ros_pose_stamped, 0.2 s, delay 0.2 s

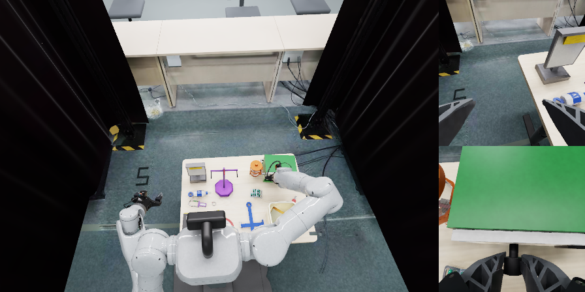R 447 -393 117, 42 -4 -91, -10 -99 0, 20. L 353 315 227, 77 -19 -61, -23 -97 1, 79. Camera -155 -43 1414, 56 -1 -83, -5 -100 -2
right_pose: {position: {x: 0.4473, y: -0.3925, z: 0.1172}, orientation: {x: 0.975, y: -0.049, z: 0.214, w: 0.012}}
right_gripper: {position: 0.0201}
left_pose: {position: {x: 0.3527, y: 0.3148, z: 0.2268}, orientation: {x: 0.891, y: -0.102, z: 0.439, w: 0.054}}
left_gripper: {position: 0.0788}

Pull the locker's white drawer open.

right_pose: {position: {x: 0.3958, y: -0.3872, z: 0.1164}, orientation: {x: 0.975, y: -0.048, z: 0.215, w: 0.010}}
right_gripper: {position: 0.0000}
